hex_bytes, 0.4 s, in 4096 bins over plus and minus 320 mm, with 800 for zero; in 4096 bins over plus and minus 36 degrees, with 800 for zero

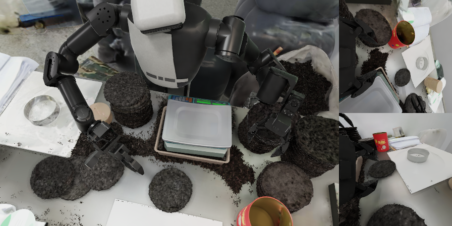R -138 1019 329, 58 69 -43, -56 72 41, 67. L 363 891 375, -34 84 -42, -79 -1 61, 92. Camera 1137, 0 85 53, 100 0 0

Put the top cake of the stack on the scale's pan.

7698155CF7C76F56FC282800800800800800800000
